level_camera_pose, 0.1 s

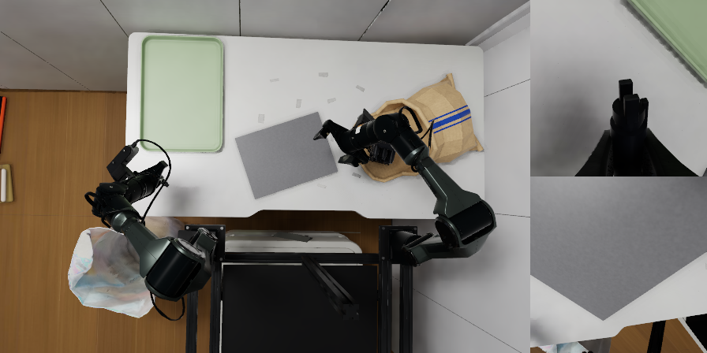R 244 961 119, -42 90 -10, 75 28 -60, 99. L -247 983 32, 23 94 25, 69 -34 64, 13. Camera 1116, 6 100 4, 100 -6 0
R561740280458590490575528440099 L438746258523594525569466564013

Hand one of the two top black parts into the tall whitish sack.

R570742280466594492581524446100 L429748252518596521564472571000
